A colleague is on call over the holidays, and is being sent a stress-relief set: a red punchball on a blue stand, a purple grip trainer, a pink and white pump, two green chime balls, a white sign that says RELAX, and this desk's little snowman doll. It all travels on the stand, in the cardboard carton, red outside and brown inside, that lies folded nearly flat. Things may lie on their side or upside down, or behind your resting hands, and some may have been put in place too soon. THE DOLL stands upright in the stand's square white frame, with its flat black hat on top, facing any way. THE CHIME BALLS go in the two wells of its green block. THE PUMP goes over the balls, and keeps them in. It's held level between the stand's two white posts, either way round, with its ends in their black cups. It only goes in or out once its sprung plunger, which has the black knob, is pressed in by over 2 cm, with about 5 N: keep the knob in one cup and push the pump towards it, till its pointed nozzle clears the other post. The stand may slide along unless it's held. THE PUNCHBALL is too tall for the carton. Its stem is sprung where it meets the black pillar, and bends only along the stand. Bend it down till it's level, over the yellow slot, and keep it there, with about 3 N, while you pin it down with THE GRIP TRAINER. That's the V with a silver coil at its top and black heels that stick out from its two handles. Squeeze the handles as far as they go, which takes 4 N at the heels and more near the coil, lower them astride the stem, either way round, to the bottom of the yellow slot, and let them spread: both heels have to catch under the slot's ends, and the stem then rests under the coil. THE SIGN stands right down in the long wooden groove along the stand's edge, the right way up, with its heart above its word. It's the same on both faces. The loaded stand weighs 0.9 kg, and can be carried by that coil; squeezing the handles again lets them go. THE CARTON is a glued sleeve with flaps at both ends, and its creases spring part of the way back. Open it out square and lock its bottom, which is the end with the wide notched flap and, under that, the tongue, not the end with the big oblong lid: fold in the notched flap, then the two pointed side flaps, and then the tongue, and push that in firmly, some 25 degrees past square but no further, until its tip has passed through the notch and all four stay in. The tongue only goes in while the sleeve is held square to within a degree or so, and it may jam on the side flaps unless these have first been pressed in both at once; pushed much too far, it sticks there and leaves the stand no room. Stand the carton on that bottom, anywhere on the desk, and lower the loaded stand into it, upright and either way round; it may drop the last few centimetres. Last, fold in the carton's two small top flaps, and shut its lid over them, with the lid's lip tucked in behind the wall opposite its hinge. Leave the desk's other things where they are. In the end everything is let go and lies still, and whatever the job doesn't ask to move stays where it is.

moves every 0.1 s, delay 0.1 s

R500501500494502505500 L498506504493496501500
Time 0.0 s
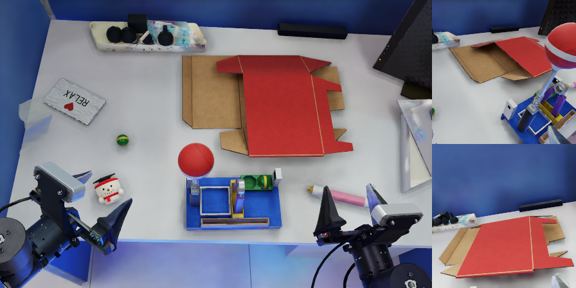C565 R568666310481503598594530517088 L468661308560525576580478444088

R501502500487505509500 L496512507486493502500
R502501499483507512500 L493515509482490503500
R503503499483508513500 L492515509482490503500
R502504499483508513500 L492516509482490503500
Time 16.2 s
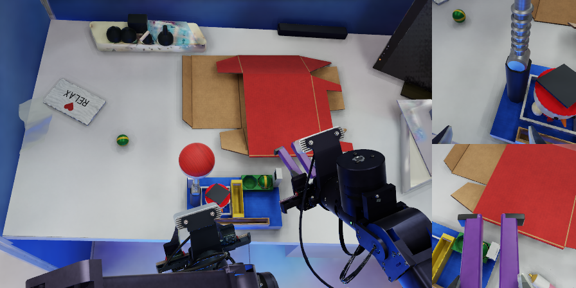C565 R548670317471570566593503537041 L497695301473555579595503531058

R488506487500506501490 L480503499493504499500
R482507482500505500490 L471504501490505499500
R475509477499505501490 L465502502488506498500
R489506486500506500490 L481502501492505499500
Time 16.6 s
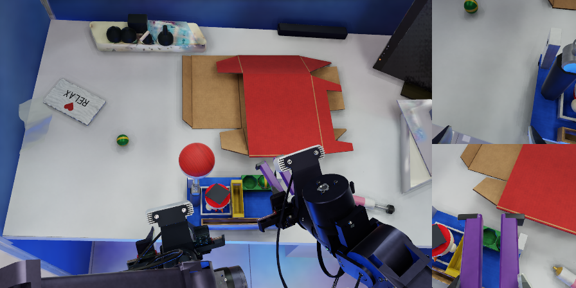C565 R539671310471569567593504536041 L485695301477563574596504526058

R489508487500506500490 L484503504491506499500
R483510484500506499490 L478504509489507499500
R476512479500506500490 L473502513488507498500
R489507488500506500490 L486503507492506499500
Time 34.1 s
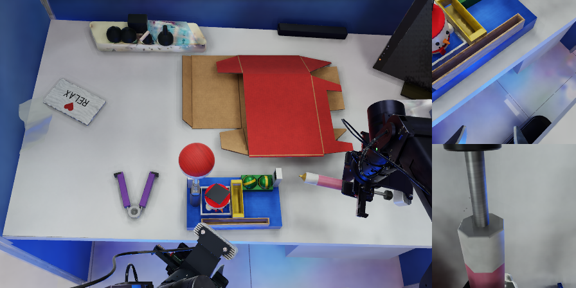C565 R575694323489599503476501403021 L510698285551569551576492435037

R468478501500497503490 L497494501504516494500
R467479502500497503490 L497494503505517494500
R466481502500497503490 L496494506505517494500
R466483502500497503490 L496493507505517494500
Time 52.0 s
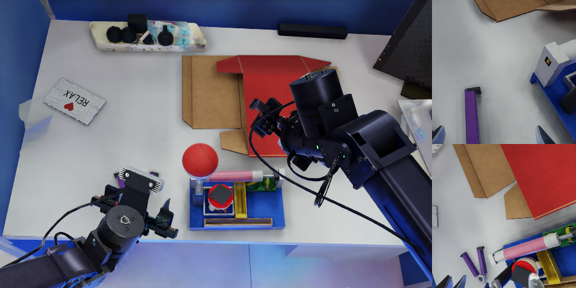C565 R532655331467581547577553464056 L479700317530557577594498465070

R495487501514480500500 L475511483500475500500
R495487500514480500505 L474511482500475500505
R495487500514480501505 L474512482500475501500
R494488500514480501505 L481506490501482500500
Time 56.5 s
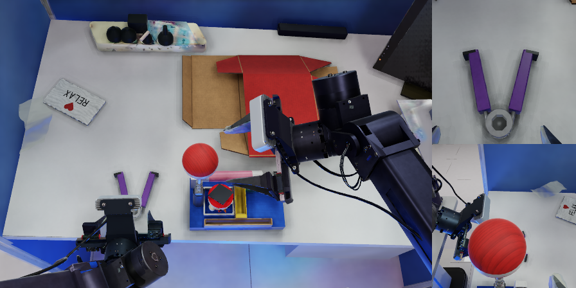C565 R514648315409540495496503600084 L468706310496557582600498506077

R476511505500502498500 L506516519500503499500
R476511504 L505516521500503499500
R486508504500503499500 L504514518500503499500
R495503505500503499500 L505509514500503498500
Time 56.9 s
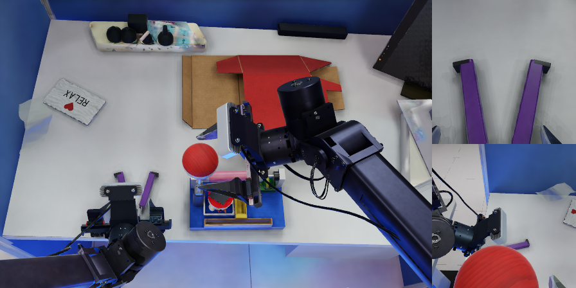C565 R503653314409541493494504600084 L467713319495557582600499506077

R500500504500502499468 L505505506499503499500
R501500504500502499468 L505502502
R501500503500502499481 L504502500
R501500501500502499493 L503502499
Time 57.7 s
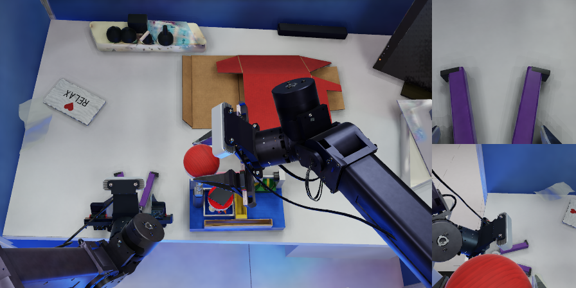C565 R503653315409542495496504600060 L469714321498558582600498504062

L500501499500500500464
L500501499500500501480
L499501499500500501486
L499501500500500501486
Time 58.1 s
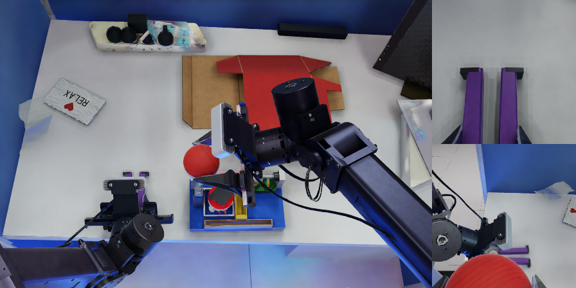C565 R503653315409542495496504600060 L469714321499557582600497504040

L499501500500500500486
hold
hold
R511502500 L501486499498499500490
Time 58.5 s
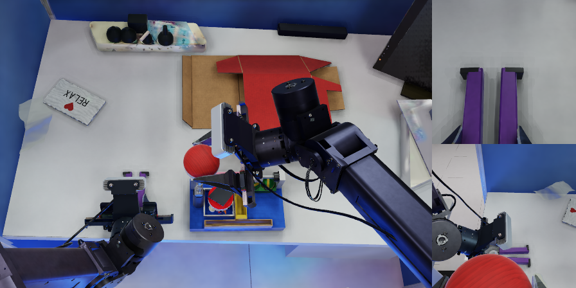C565 R503653315409542495496504600060 L469714321499557582600497504040

R522503501500500501490 L501471499498499499490
R529504501 L503462499498498497490
R531508501500500502490 L508463499495495494490
R532511501 L511465498492492492490
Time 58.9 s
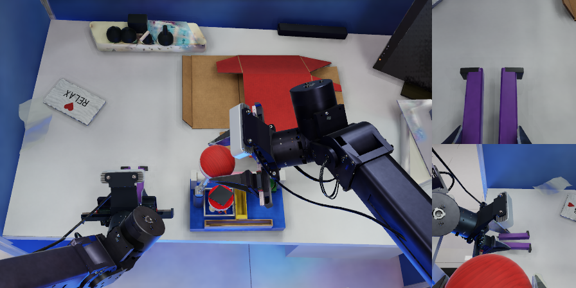C565 R511654316409541495497504600060 L470704321498560580600496506040

R526510501 L509473498493492492490
R527515501501500501490 L510477497492491491490
R530520502 L513475497490490489490
R524518502500500501490 L511480498493492490490
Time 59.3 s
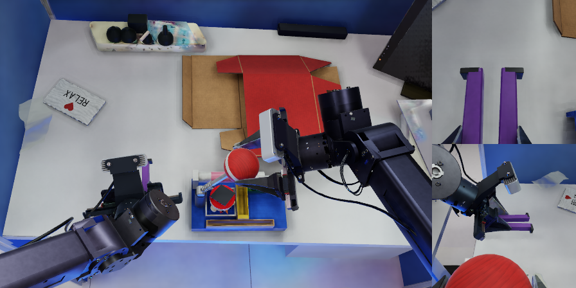C565 R521658316408539496497504600060 L474693320496568573598488516040

R522522502 L510484497492491491490
R525528502501500500490 L513482497490490490490
R521526502 L512482499493491490490
R519531502501500498490 L511485498493491491490
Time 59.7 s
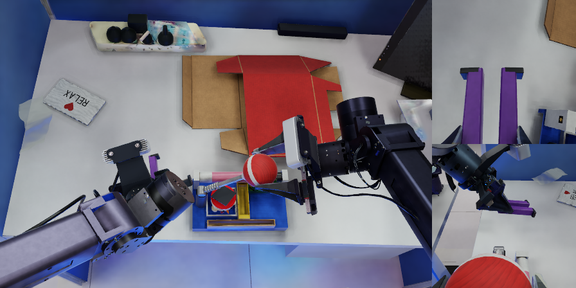C565 R530664316406534495496504600060 L480686320497576565593478530040

R520538503 L514485498491490490490
R517535503501500496490 L512486499493492491490
R515541503501500494490 L511487498493491490490
R514547503502500494490 L513486498491490489490
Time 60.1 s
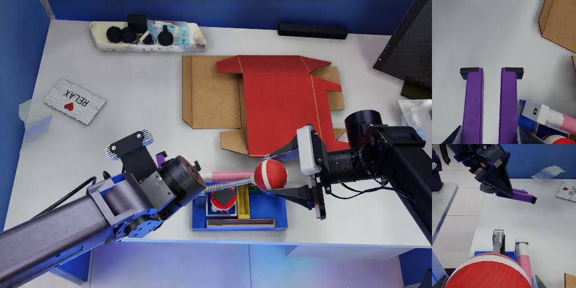C565 R535671317404529496497505600060 L485682319499583556587473542040

R511543502502500494490 L512487499493491491490
R507542502502499494490 L511489498492491491490
R506545503502499496490 L514488498491490490490
R505539503502499496490 L512489499493492491490
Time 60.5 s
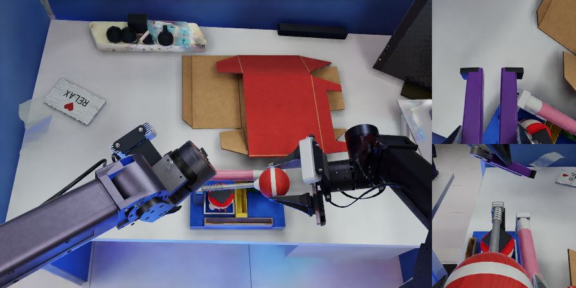C565 R538685317405529497498506600060 L491678318503588547578469554040

R503523501503499496490 L512489498492491490490
R502512501503499496490 L515487498490489488490
R502510501502499496490 L519486498489487486490
R502510501502499496490 L519487497488487487490
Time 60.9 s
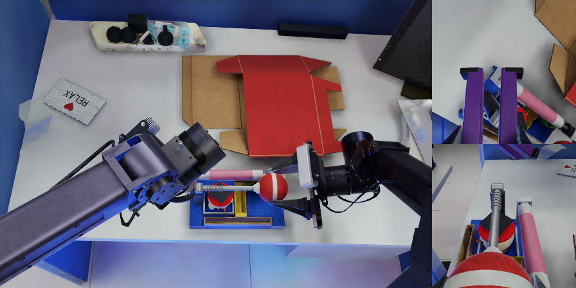C565 R539688318405530497498506600060 L496674318508592538568467565040

R502510501502499496490 L519488497487487487490
R502510501502499496490 L519488497487487486490
R502509501502499496490 L519489497488486486490
R502507501502499496490 L519489497488487486490
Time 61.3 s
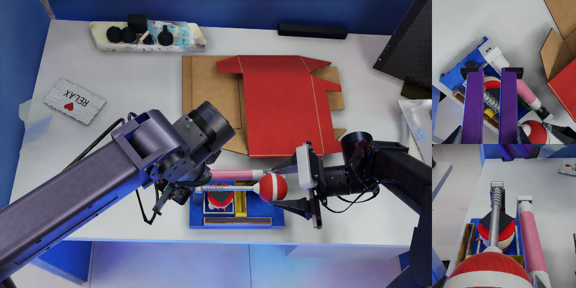C565 R539689318405530496498506600060 L504671317518595526552469580040

R502505500502499497490 L520491497487487486490
R501504500 L520491497487487486490
R501502500 L520493497487487486490
L521494497488487486490
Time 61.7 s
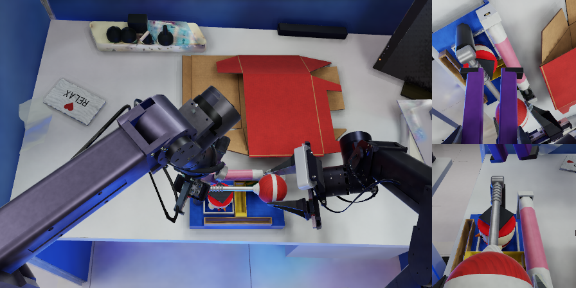C565 R539690318406532496497505600060 L511669316530594515533475591040

L522496498488487486490
L523497500488487485490
L522498500489488486490
L519500500490489487490
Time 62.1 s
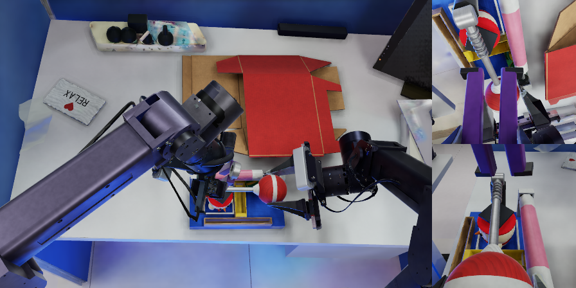C565 R539691317406534495496504600060 L519669316542591507515486598040

L516501500492491489490
L511497500495495492490
L509495500496496493490
L509496500496496493490
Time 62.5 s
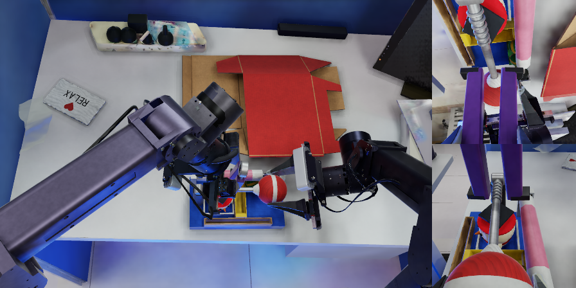C565 R539691317406534495496504600060 L523671316549587503504494600040

L510497500496495493490
L511496500496495492490
L511495499495495492490
L509493499496496493490
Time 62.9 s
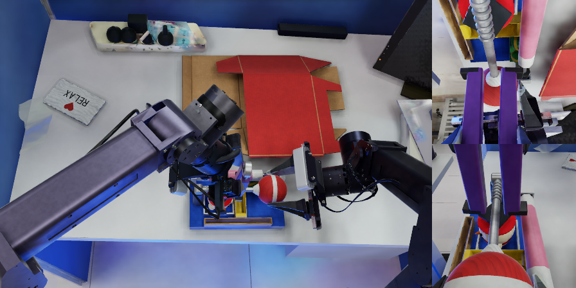C565 R539691317406534495496504600060 L526673316554584502498500600040

L506492500498498495490
L504492500500499496490
L503492500500500497490
L503492500500500497490
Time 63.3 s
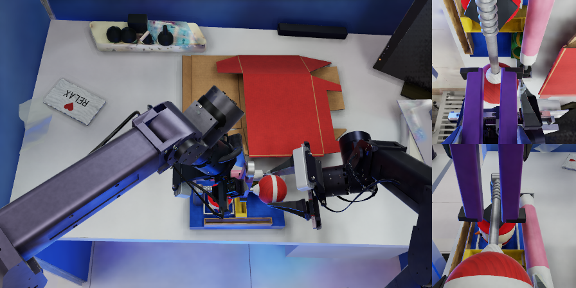C565 R539691317406534495496504600060 L527673316555583501496501600040

L502492499500500497490
L502494499
L501495500
L501497500
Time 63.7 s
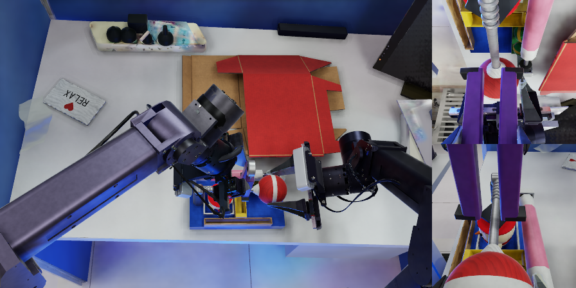C565 R539691317406534495496504600060 L527672316557582501496501600040

hold
hold
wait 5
L500514501
L500528501
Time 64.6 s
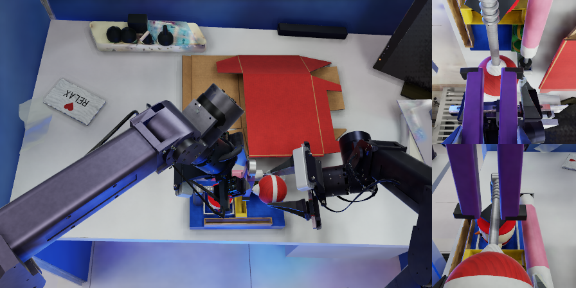C565 R539691317406534495496504600060 L528672316558582501496501600040

L500536501501500501490
L501535502
L501531503
L501529503501499501490
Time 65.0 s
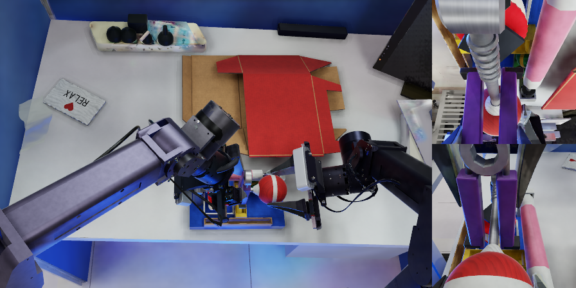C565 R539691317406534495496504600060 L527684316557582501496501600040

L501525503
L501523502
L500521501
L500522501
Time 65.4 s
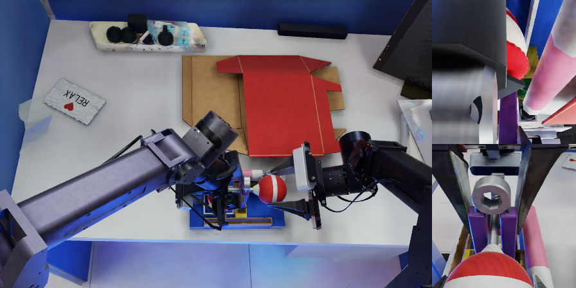C565 R539691317406534495496504600060 L528692316557582502495500600040

L500516501
L499509501
L499505500500500501518
L499505500500500501518
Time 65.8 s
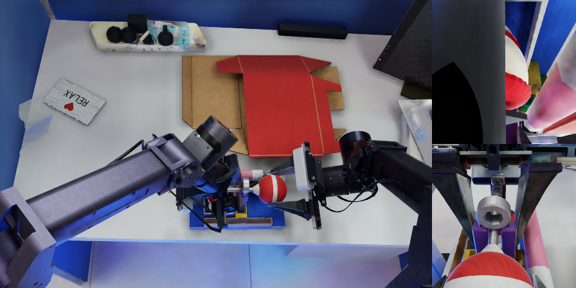C565 R539691317406534495496504600060 L528695317557582502495500600044

L499505500500500501511
L499506500
L498505500
L499504500
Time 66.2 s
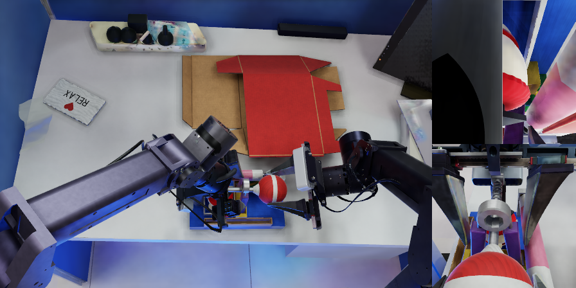C565 R539691317406534495496504600060 L528695317557582503495500600057

L499503500
L499502500
L492490499
L486479499
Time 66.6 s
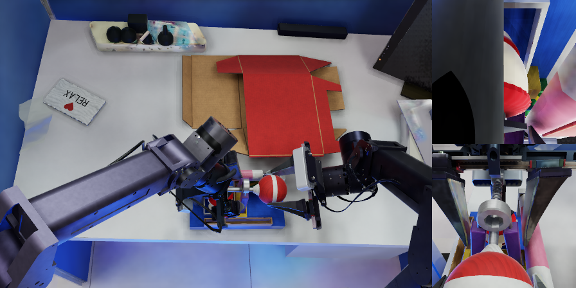C565 R539691317406534495496504600060 L527696316556583502495501600057

L481470498
L481468498
L489480498
L496491498
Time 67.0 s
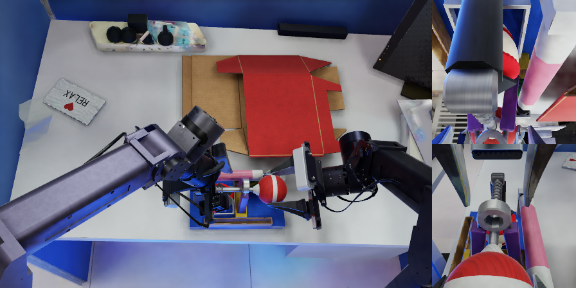C565 R539691317406534495496504600060 L521687317556583503494500600057

L500497497
L501497498
L501497498
L501497498
L501497499
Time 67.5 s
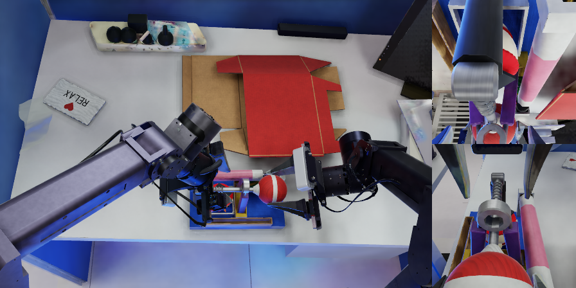C565 R539691317406534495496504600060 L520686317556583503494501600057

L500498499
hold
hold
hold
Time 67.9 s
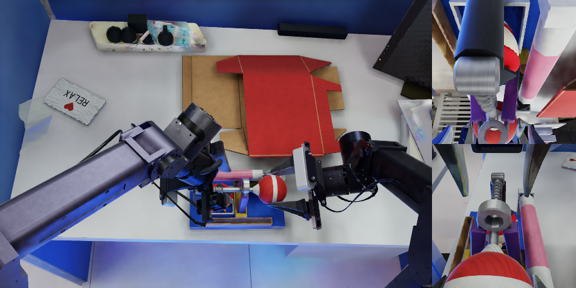C565 R539691317406534495496504600060 L520685316556582503495501600057

hold
R501499500 L489494508501502503500
R502497500500501500490 L478488516502504507500
R502496500 L470486522503505509500
R502496500 L478496512501503507500
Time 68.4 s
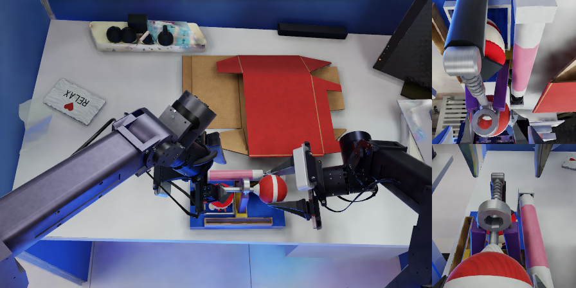C565 R539691317406534495497504600060 L515680321553585503499498600057

R501497500500501500521 L478499511501504508507
R501497500500501500521 L475496516502505509507
R499496499498501502513 L467493523503505510500
R497493497496501504500 L476498514501503508500
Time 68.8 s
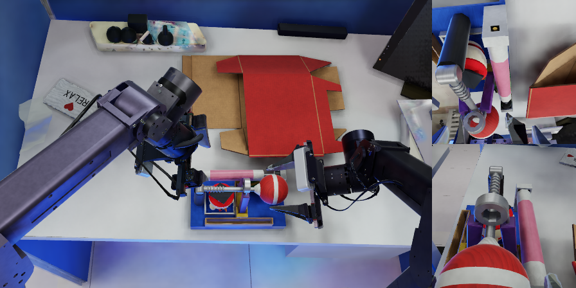C565 R540691318407537497497500600078 L507677326547588502504496600064

R509484497497501503500 L477501512501504508500
R522477499498501502500 L474501516501505509500
R529473499 L467500522502505510500
R518484496 L475502515502504508500
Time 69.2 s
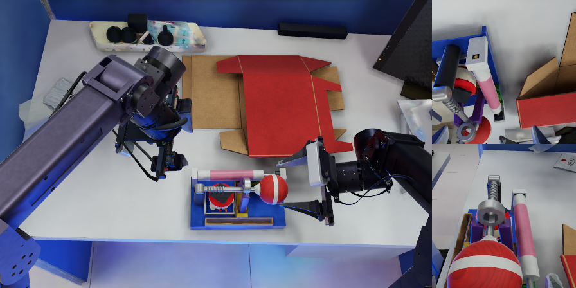C565 R547684319406535498499501600079 L496675334538593503510493599064

R505483497502500497500 L476504513502504508508
R498477501507501493500 L473504517502505509508
R496470504509502491500 L466505523503505511500
R497483503504502494500 L475505515501504509500
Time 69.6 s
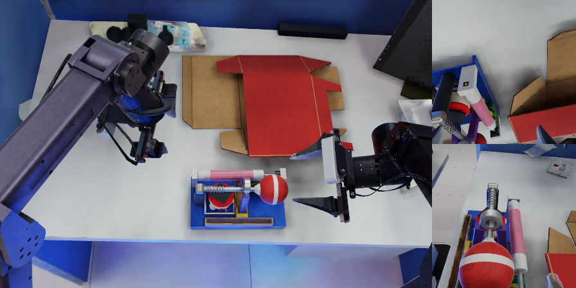C565 R548675319409541503500492600079 L487676341530595504516491598071

R494486503504502494493 L476506514501504509500
R491484504506502492493 L473508517502505509500
R489477506509503492500 L465510522503505511500
R493486506505503495500 L475507515502503508500
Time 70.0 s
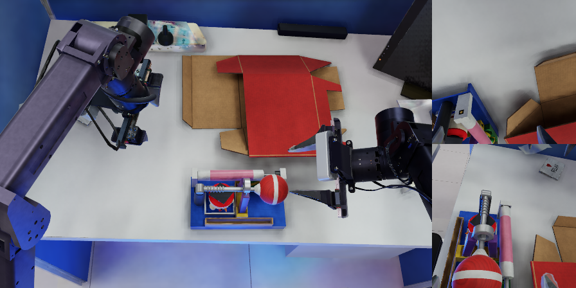C565 R546669320412547507500484599073 L479677346522597505521490597071

R493489506505503494495 L476508514501504508507
R491489506507503492495 L474509518501505509507
R490485508510504491500 L465513522502505511500
R493490507506503494500 L474510514501503509500
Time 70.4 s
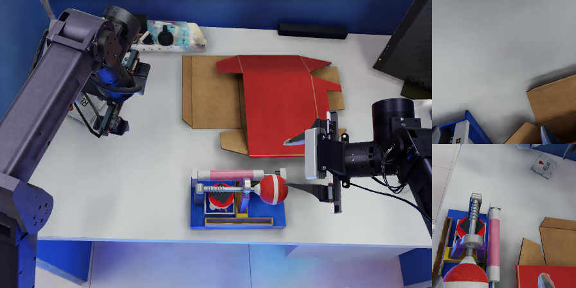C565 R542664321418555515500473596069 L468680354513599507528489595077

R494493507506503494495 L477510514501504508500
R492494507508503493495 L475513517502505509500
R489491509511504492500 L467517521502505511500
R493495507507503494500 L475512516501503508500
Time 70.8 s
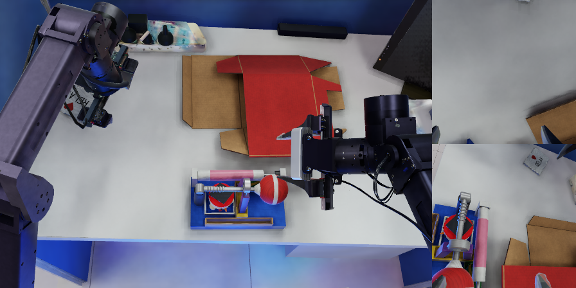C565 R539661323423559522499465594064 L461684359506599509534490594078

R494496508507503494500 L478514515501503508507
R492495508508504493500 L476518516501504509507
R490492509510504493500 L472521518501504510500
R494494508508503495500 L477515514501503508500
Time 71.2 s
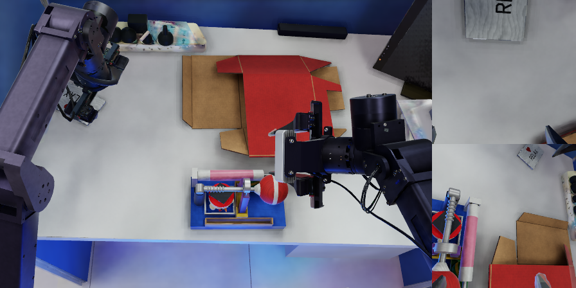C565 R535660324429564529497456590064 L453689364498600510539492592084

R498497507504503497500 L481512512501503507500
R500498505502502499500 L485512511501503506500
R500497504 L484513511501502506500
R499497504 L485511509500501505500
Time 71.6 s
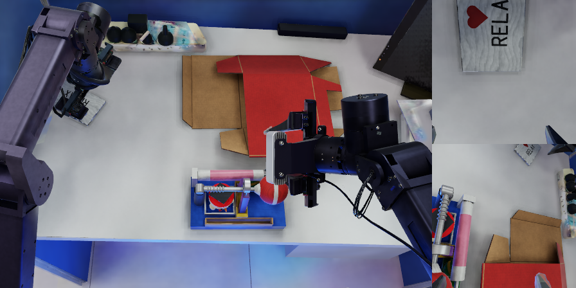C565 R534660325432565532496452588064 L446694369492599511543493590084

R499497503 L487510507500501505500
R500497503 L489508505500501505500
R500498502 L490507505500501504500
L490508505500501504500
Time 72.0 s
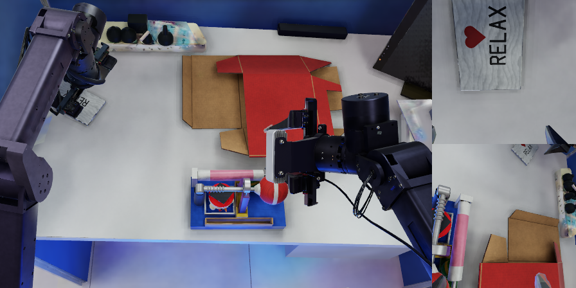C565 R534659326432565534497451587064 L443697371490599512545494589084

L490507505500500504500
L490506505500500504500
L492505503500500504500
L494504501500500503500
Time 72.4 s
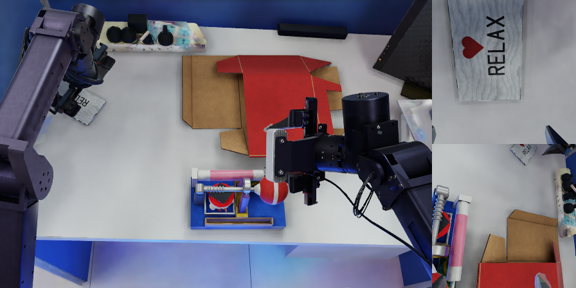C565 R534659326432565534497451587064 L441698372488599512545495589084

L495503501
L496501501
L496499501
L495500501
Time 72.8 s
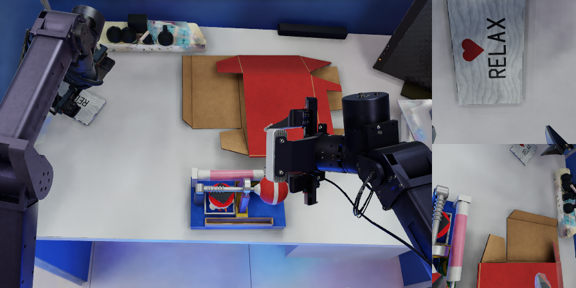C565 R534659326432565534497451587064 L441699373488599512545495589084

L496500500
L497501500
hold
hold
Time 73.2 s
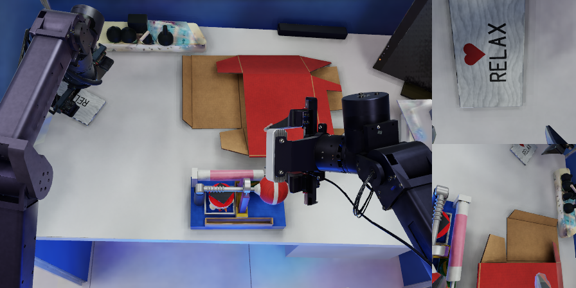C565 R534659326432565534497451587064 L440699373486598512545495589084

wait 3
R487504494505501496493 L497513501499500500500
R474507489509502492493 L495525501497500501500
R474506489510503492500 L496525503
R475506493511505492500 L496523504
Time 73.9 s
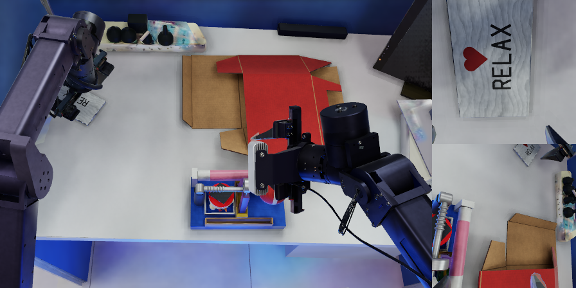C565 R526661321436567539492444583058 L439706372485599509545499589084

R473508492512505491500 L495522504499500500500
R476506493510504492500 L497518504
R477506494511505492495 L498515502
R474508493513506490495 L499512503
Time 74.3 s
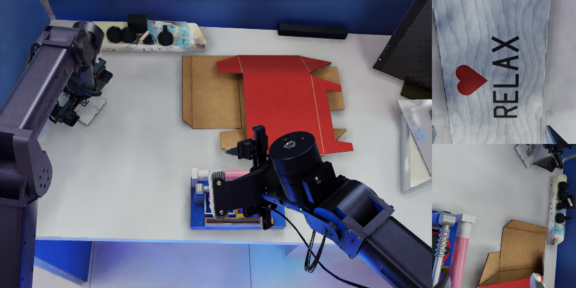C565 R516663318446567551488434574056 L437714373485599507545500589084

R478508493511504492500 L500509503
R479507495512505491500 L500505502
R474507495513506490500
R479506496510504492500
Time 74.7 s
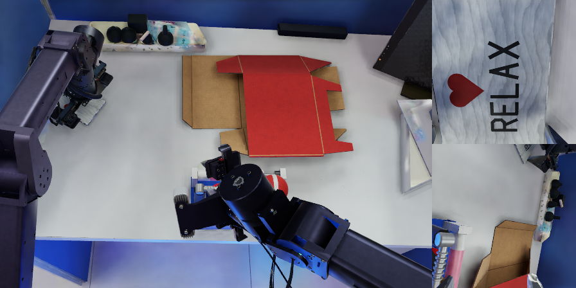C565 R505668313457565562480426564054 L436716373485599508545500589084

R479503498512505492495 L501501500500500500478
R474504497515505490495 L501501500500500500478
R481504496511503493500 L501500500500500500487
R488502500510504494500 L503486500501500499487
